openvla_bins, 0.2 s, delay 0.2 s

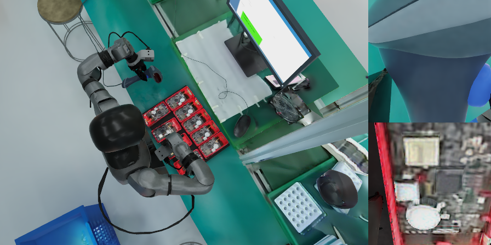R -35 106 1093, 0 22 98, -58 -80 18, 75. L -173 -213 1105, 40 50 77, 12 80 -58, 53. Camera 1114, 0 -22 -97

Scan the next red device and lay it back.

128 128 128 128 128 128 246 128 128 128 128 128 128 38
